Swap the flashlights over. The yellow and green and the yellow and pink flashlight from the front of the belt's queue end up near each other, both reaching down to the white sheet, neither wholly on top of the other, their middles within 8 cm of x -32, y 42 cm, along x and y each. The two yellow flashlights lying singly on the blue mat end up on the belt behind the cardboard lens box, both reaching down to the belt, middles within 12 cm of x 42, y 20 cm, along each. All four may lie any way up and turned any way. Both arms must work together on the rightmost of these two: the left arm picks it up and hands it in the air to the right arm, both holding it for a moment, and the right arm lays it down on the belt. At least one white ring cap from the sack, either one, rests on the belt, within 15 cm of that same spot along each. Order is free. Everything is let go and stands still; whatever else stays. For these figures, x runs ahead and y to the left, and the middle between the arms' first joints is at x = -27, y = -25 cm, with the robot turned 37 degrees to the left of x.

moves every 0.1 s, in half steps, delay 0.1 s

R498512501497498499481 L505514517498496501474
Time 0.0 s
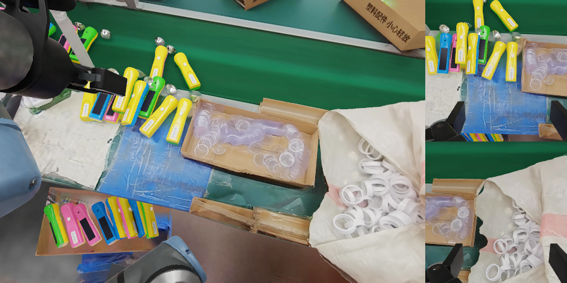C564 R604583290508587548598502480087 L452586320509589546598499482088

R498524501494494495481 L511530534497494499474
R496546501491490492482 L519558565494488500475
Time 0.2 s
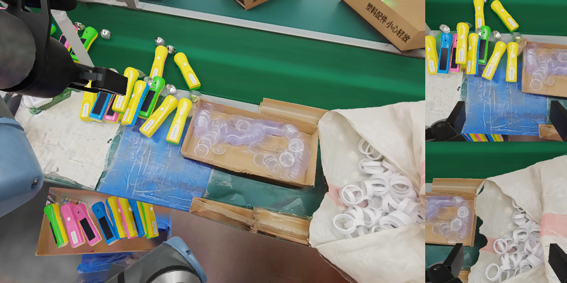C564 R604585290508588547598501482071 L453588322508589545599499484070

R496556501489486491500 L522574583491486499492
R494574502486482490500 L530590602489482499500
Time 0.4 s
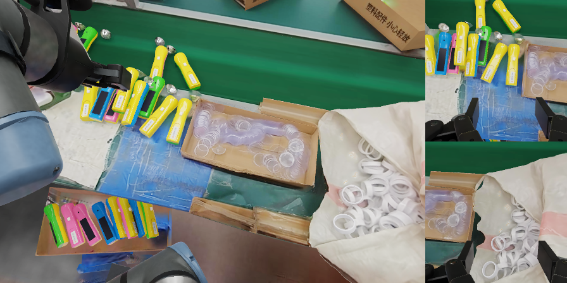C564 R603590290509589545599497486069 L455595330506590543599499489062

R493582504484480488500 L531594605489480499500
R491594505483478486500 L533596609489480499500
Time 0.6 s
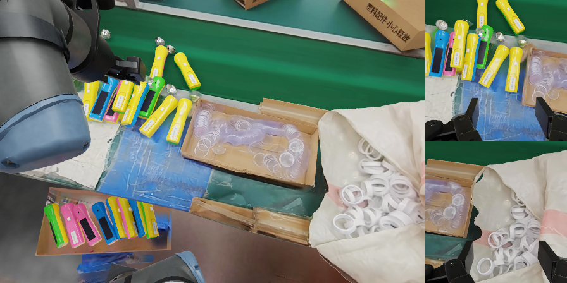C564 R603598290509591541599493492069 L458603339504591541600498495062

R493594504482478485500 L533596609489480499500
R492598502482478485500 L533594611491480499500
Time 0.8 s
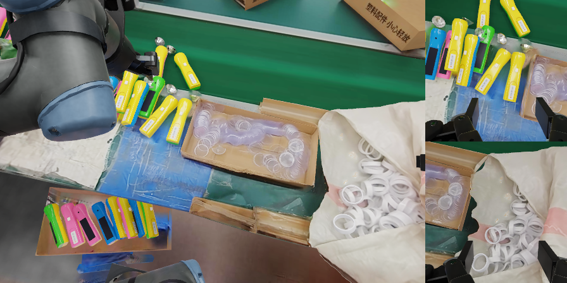C564 R602606291511592537599488500069 L461612349502593537600497501062

R492596502481478485500 L533594611491480499500
R492598502481478485500 L533594609491480499500
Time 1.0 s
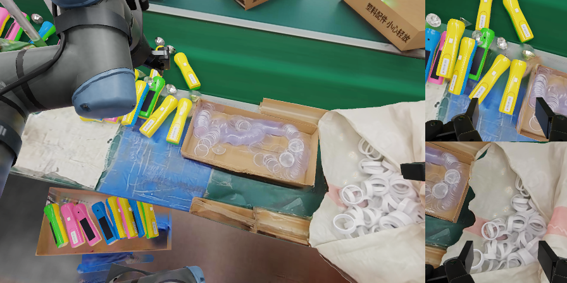C564 R602615291513594532598484507069 L464621359500594535600497508062

R492596502481476485500 L533594609489480499500
R492598502482476485500 L533596609489480499500
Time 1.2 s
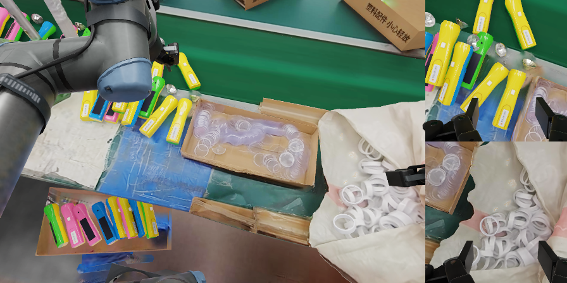C564 R601624291515595527597480516069 L467629369498595532599497514062

R492596502482476485500 L531596612489480499500
R493596504482478485500 L531596612489480499500
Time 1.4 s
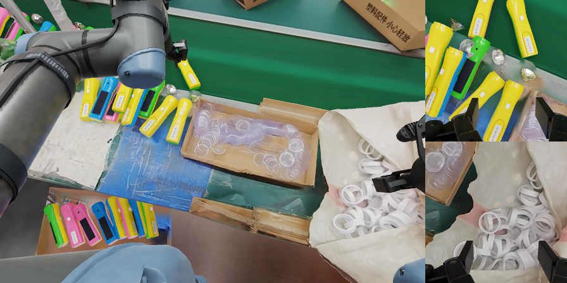C564 R600633291518596523594476524069 L470638379497596528598497521062

R493596504481478485500 L533594611489480499500
R492594502482478485500 L533594609491480499500
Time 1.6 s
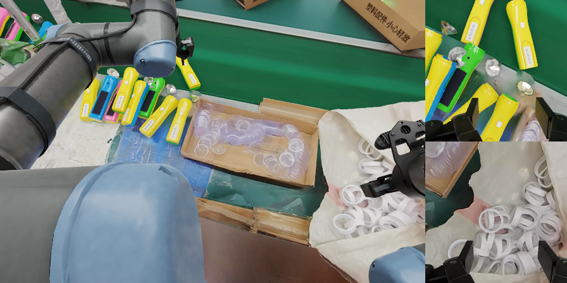C564 R600642291521596519591474532069 L472647389495597525596498527062

R492590502482478485500 L533596609491480499500
R494576502486482488500 L531592604491480499500
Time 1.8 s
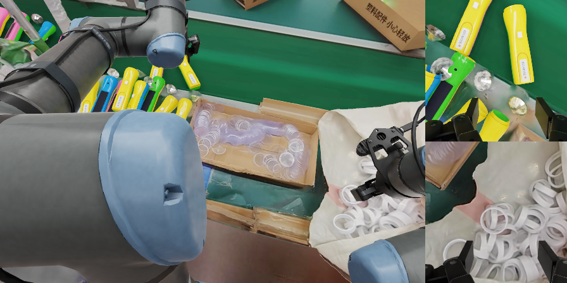C564 R599650291525596515587471540069 L475655399494597522594498533062

R495566504486484490500 L531586597489482499500
R496548501491488492500 L524568574492486501500
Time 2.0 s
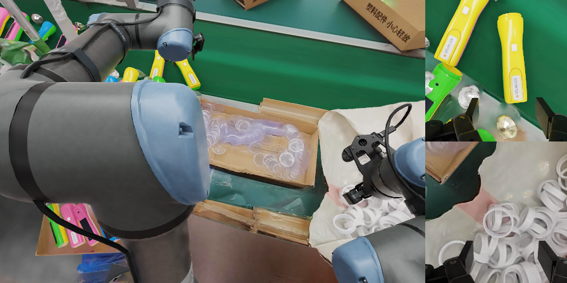C564 R599656292527595512584470545069 L478663408493598518592499539062

R496538501492490494500 L518550555494490500500
R498520501 L508526527
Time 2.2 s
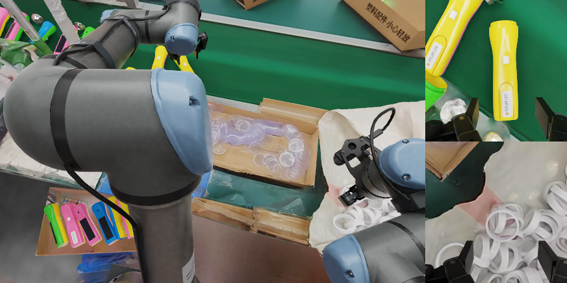C564 R598660292529595511582470549069 L480668414492598516591500542062

R501510502 L504512511
R500500500
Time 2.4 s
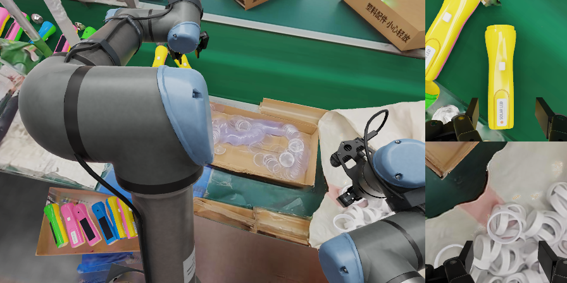C564 R598661292529595510581470550069 L480669415492599515590500543062

hold
hold
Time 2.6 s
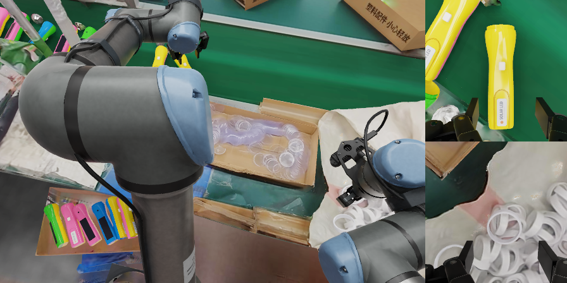C564 R598661292529595510581470550069 L480670415493599515590500543062

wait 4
R503512503 L498514501
R508524504 L495526504
R516544505 L491550505
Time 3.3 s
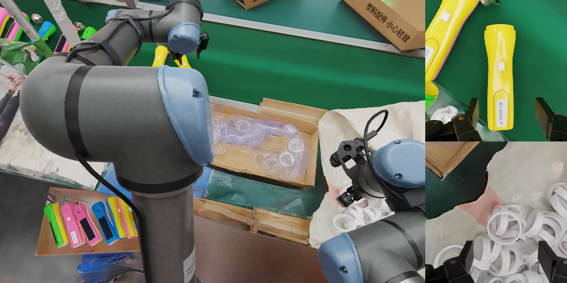C564 R599663292529595510581470550069 L480672416493599515590500543062

R521554506501500497500 L488564508
R521560506 L488572508
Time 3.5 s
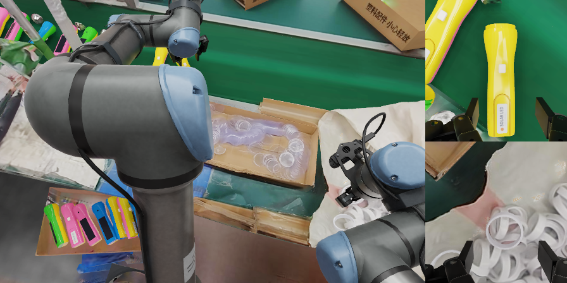C564 R600667293529595510581470550069 L479677416493599515590500543062

R519556507 L490566509
R516546505 L492554507
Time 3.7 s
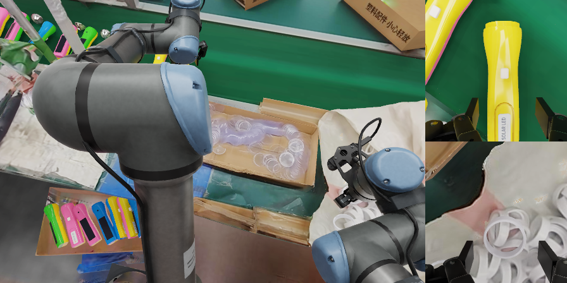C564 R602673293530595511581469550069 L479683417493599515590500543062

R514538504 L494546506
R511530501 L495536504
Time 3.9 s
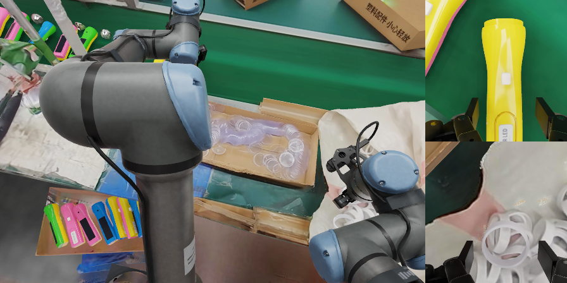C564 R603676294530595511581469550069 L478688418493599515590500543062

R509526501 L497530503
R506514500500500500460 L497516503500500500460
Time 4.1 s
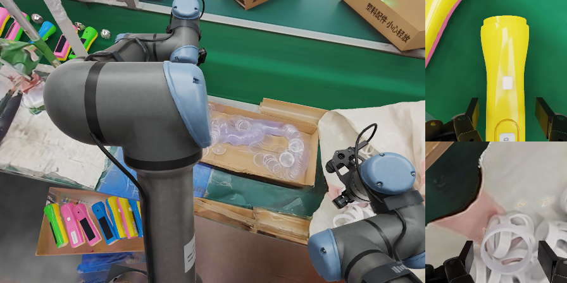C564 R604679294530595511581469550069 L478690418493599515590500543062

R504504501500500500460 L498506501500500500460
R502498499500500500460 L498498501500500500460
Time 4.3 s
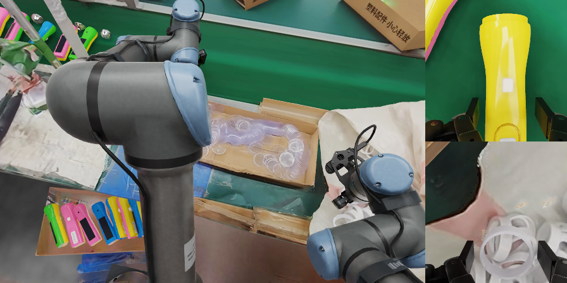C564 R604679294530595511581469550053 L478691418493599515590500543046

R500498500500502500460 L498496501500500500460
R500498500500502500460 L498498501500500500460
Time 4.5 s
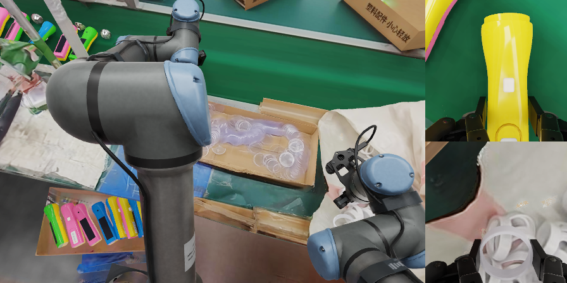C564 R604679294530595510581469550053 L478691418493599515590500543046

R500498500500500500460 L498498501500500500460
hold
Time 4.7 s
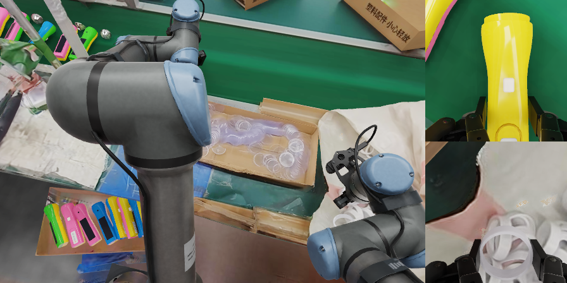C564 R604679294530595510581469550053 L478691418493599515590500543046

hold
hold
